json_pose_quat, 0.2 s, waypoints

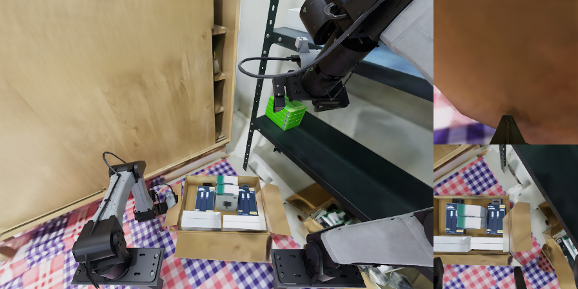R 265 -191 696, 46 1 -89, 1 -100 -1, 98. L 339 180 64, 45 -82 -36, -89 -43 -15, 0. Camera -99 -5 931, 71 1 -70, 1 -100 -1
{"right": {"position": [0.265, -0.191, 0.696], "rotation": [0.004, -0.972, -0.004, -0.237], "gripper": 0.098}, "left": {"position": [0.339, 0.180, 0.064], "rotation": [0.246, 0.674, -0.474, 0.510], "gripper": 0.000}}

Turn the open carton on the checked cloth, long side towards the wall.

{"left": {"position": [0.321, 0.142, 0.075], "rotation": [0.314, 0.628, -0.493, 0.514]}}
